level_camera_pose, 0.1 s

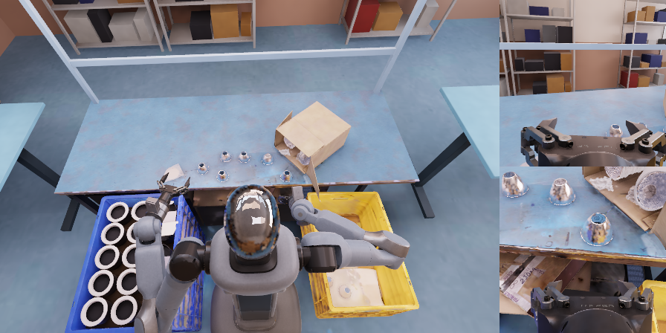R 176 1267 602, -8 78 62, 99 0 13, 86. L -350 1049 607, 23 23 95, 97 1 -24, 103. Camera 1298, -2 85 53, 100 2 0
R544817400492578562599500513086 L412762402523523595597501476103

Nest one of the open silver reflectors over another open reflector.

R544810415495578562600500507086
